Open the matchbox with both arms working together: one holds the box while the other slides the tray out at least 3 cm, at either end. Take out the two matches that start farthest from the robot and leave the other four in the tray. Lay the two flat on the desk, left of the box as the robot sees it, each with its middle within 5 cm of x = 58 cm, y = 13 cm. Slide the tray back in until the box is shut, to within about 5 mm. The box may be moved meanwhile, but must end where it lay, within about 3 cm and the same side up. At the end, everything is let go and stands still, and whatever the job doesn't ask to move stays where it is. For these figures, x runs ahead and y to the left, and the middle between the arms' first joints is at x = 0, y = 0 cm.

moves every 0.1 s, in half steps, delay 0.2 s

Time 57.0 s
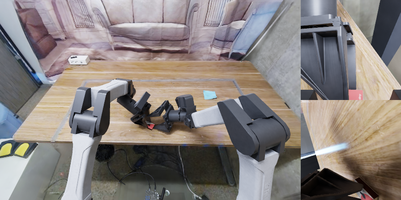C547 R497648351420549536539587469074 L496655352574558467457504410032

R495496503 L527496489503506496500
R495496503 L527496489503508496500
R495496503 L525496488503508496500
R495496503 L525496488503508496500
R495496503 L525496488503508496500
R495496503 L525496488503508496500
R495496503 L525496488503508496500
R495496503 L516498493501504496500
R495496503 L507498495500502498500
R495496503 L502498498
R495496503 L498500502500500500500
R495496503 L496500501
R497494504 L491500502
R501492504 L487500506
R503492505 L487500506
R504492503 L482500507
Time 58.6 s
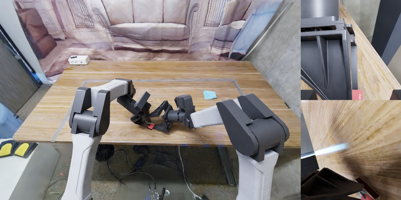C547 R495648351421549537540587470074 L495655352574558467457503410032

R504492503 L480500506
R504492503 L480500506
R504492501 L483500505
R504494501 L483500505
R504494501 L483500503
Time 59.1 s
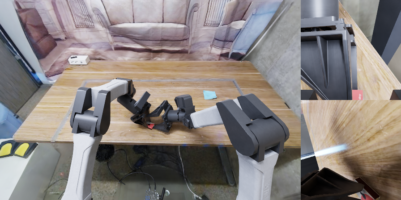C547 R495648352421549538540587471074 L495655352574558466456504410032

R504494501 L483500505
R504494501 L485500501
R502496498 L487502502
R503498496 L492502500
R501500494 L497500504
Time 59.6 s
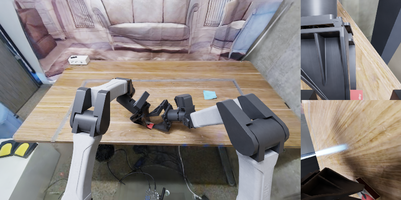C547 R495647352421548538540587471074 L494654352574558466456503410032

R501500494 L499500504
R501500494
R501500494 L499500504
R501500494
R501500496
hold
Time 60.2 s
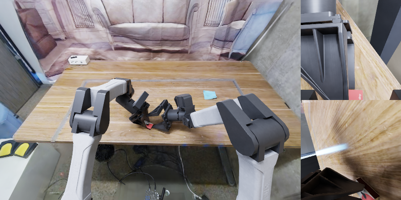C547 R495647352421548537540587471074 L494655352574558466456503410032

hold
hold
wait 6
L500500502502500500518
L500500502502500500518
L500500502500500500511
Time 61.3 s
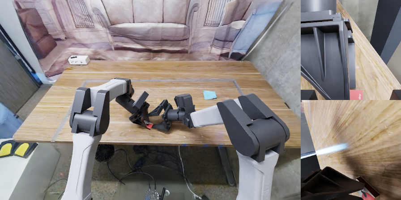C547 R495647352421548537540587471074 L494655352574558466456503410038

hold
L501496496
L501498494
L501498494
L499498496494498499500
L496500497494496499500
L492504500493492497500
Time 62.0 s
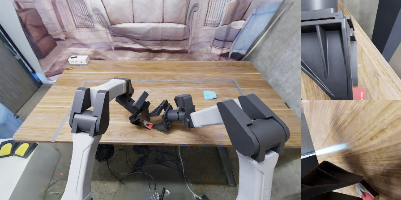C547 R495647352421549537540587471074 L493655353574559467456504410050

L487506502491490496500
L489508504489488496500
L492510500487490495500
L498506500487490495500
L502500498491494496500
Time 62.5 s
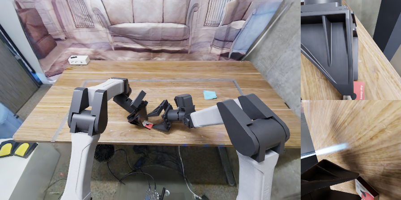C547 R495647352421549537540587471074 L490656354575558468460502408050

L505496497493496497500
L507498497495496495500
L507500495495496495500
L505500495494496497500
L505502495494496497500
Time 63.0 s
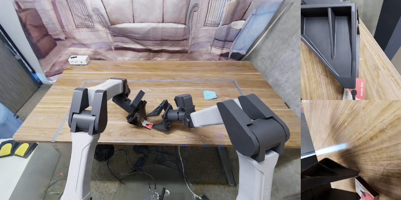C547 R495647352421549537540587471074 L490656355576557468461500408050

L505502495
L503502496
L501504496
hold
hold
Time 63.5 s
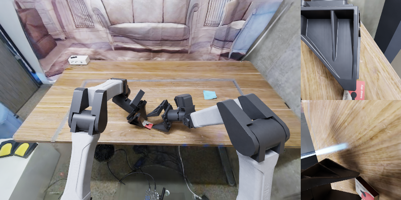C547 R495647352421549537540587471074 L490655354577555468463499407050

hold
hold
hold
hold
R500502500 L500498502500502500495
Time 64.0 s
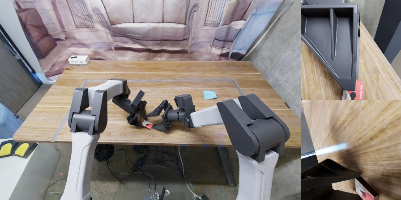C547 R495647352421549537540587471074 L491656354577555468463498407050

R500504498 L500498502500502500495
R500506498 L500498500500502500495
L500498502500500500495
L500498502502500500495
L500498502502500500495
L500498502502500500495
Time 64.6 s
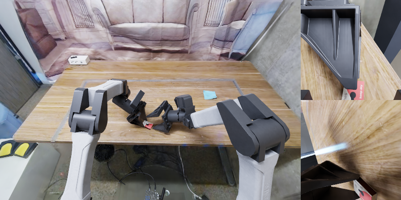C547 R495648351421549536540587470074 L490656354577555468463498407036

L500498502502500500495
L500498502502500500495
L500498502502500500495
L500498502502500500495
L500498502502500500508
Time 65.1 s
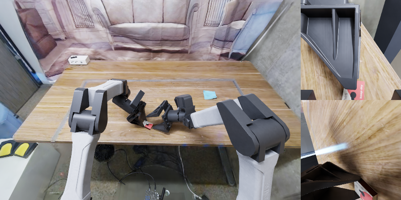C547 R495647351421548537540587471074 L490656354577555468463498407033

hold
hold
L500498502502502500514
L500498502502502500510
L500498502502500500505
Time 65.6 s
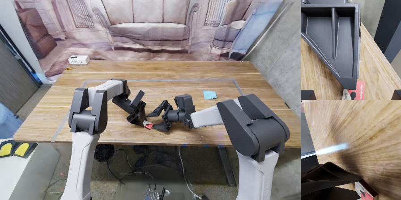C547 R495647351421548537539587471074 L490656354577555468463498407038

hold
hold
hold
hold
L500496498500508500500
